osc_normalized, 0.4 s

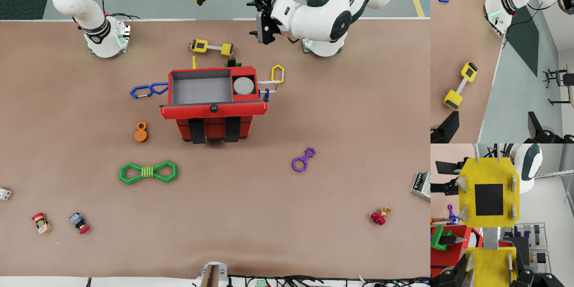R 185 -20 478, 70 68 -22, 22 9 97, 62. L 145 132 335, -61 -59 -52, -54 -18 83, 89. Camera 863 31 1039, -33 -2 -94, -1 100 -2

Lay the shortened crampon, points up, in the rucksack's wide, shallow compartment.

[0.340, -0.187, -0.007, -0.319, 0.627, -0.138, 0.50, -0.346, -0.432, -0.420, 0.201, -0.515, -0.243, -0.99]
